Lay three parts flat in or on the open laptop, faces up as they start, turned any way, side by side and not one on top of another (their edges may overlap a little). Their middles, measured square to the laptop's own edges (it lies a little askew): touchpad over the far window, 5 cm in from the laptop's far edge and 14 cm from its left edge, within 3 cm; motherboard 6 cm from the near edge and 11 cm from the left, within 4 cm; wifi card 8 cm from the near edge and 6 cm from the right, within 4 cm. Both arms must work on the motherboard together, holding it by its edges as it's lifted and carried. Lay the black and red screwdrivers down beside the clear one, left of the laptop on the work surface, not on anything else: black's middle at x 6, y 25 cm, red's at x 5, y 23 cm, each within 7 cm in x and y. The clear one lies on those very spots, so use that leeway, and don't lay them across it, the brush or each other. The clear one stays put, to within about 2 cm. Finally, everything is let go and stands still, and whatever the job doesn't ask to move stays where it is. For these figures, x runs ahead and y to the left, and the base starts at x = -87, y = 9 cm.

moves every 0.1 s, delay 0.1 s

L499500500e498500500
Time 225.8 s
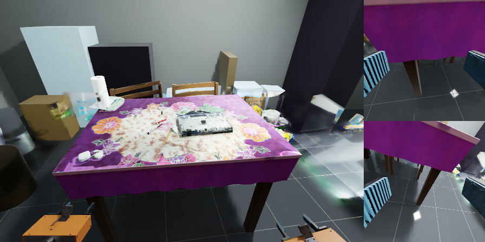C530 R599659337501535594595470510088e617641191 L401658357500536593600503499088e398654212 E500532

R496500501 L494500499500500499500e493499499
R496500501 L488502498499500499500e483497499
R498500500 L482503498497500499500e474496500
L478503497497501499500e466493501
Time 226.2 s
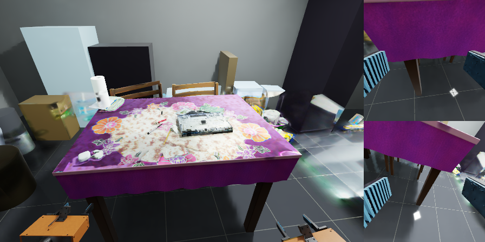C530 R599659337501535594595470510088e617641191 L399660357501538592600502498088e392653212 E500532

R498500500 L473502497497502499500e458490500
L469501498495502499500e451486503
L466497499495502499500e445481505
L465492499495502499500e442475506
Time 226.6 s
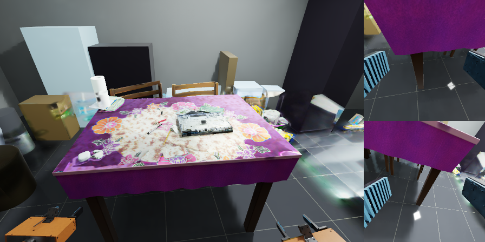C530 R599659337501535594595470510088e617641191 L387662356505545589600500495088e373647213 E500532

L464488500494502499500e439469509
L465483502494502499500e438462513
L467477503494503500500e438455516
L471472504493503500500e440448519
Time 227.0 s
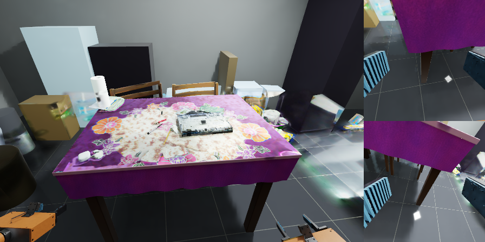C530 R599659337501535594595470510088e617641191 L373657356509553584600497491088e348633218 E500532

L476467505493503500500e443442523
L483463506492504500500e449437526
L490461506491504500500e455432530
L497458506492504501500e462427532
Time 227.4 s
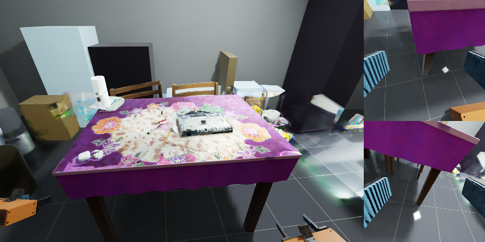C530 R598659337501535594595470510088e617641191 L364644357514564576599494487088e325608229 E500532

L504457504492504502500e469424534
L512459502490504502500e478423536
L520462500490505502500e487424538
L525464497490505503500e495425537
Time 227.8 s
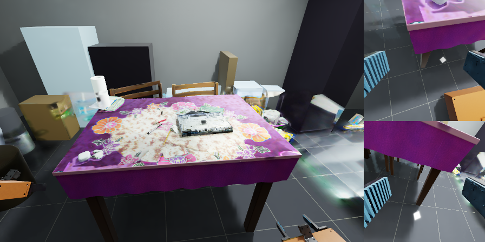C530 R598659337501535594595470510088e617641191 L367628358516575565598493483088e314577243 E500532

L529469493489504503500e503427537
L533475489488504504500e509432537
L532474488490504504500e515435533
L533480485490504504500e520440531
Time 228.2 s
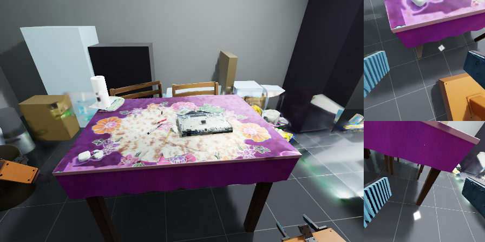C530 R598659337501535594595470510088e617641191 L379616354516585550597494478088e315547259 E500532

L532484482490503505500e523446529
L531487481491502505500e525453527
L527492481491502505500e525460523
L523494482492502504500e524466520
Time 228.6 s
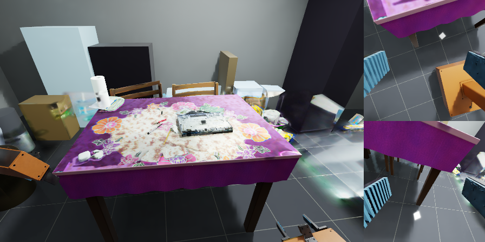C530 R598659337501535594595470510088e617641191 L392610346511593536597497476088e325525270 E500532

L520495483493502504500e521473516
L516497486495501503500e518479513
L512498490497501502500e513486509
L507499494e507493505
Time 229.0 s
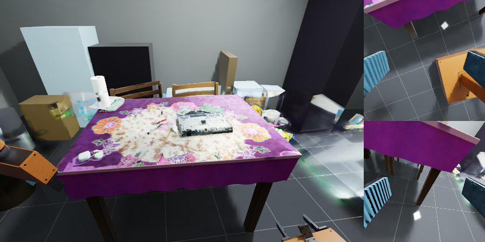C530 R598659337501535594595470510088e617641191 L399609340506596526597501474088e333514277 E500532

L504499498e502498502
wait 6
R501500500e502500500
R504499500e507498501
R508498500499499501500e515495501
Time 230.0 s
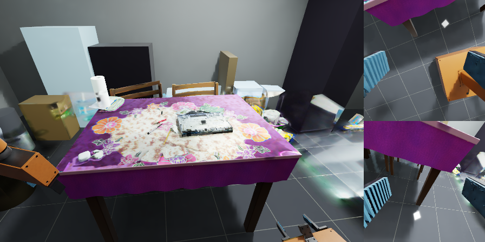C530 R599659337501535594595470510088e618641192 L400609339506597525596501473088e335512278 E500532

R513497499e524491502
R517496499499498500500e532487502
R520494499499497501500e539483503
R523491500498497501500e544478505
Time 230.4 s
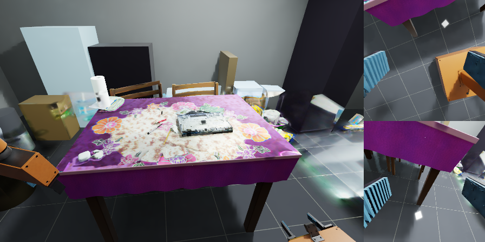C530 R603657337498536593595472513088e628637193 L400609339506597525596501473088e335512278 E500532

R524488500497496501500e549473508
R525484501497496501500e552466510
R526481502497496501500e554460512
R524478502496495501500e554453515
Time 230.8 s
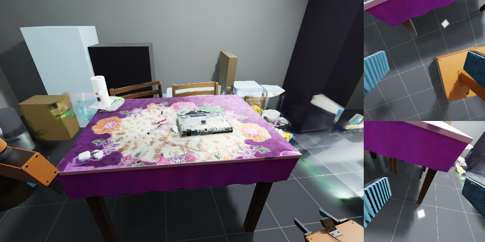C530 R613651337492539591595476519088e648625197 L400609339506597525596501473088e335512278 E500532

R522475503495495501500e553447519
R519472504495495501500e551440523
R515469505494495501500e547434526
R510467505492495501500e542429530
